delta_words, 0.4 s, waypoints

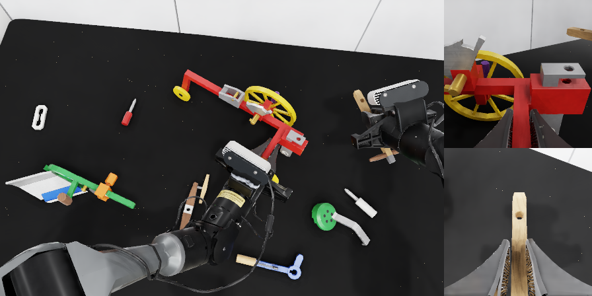R 271 678 326, -20 72 67, 95 -3 32, 11. L 89 701 273, 52 26 82, 84 0 -54, 12. Camera 800, 0 93 36, 100 0 0

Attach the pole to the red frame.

R left 48 up 3 near 76 ccw 30 tipleft 1 close 11 L right 0 tipaway 0 close 12
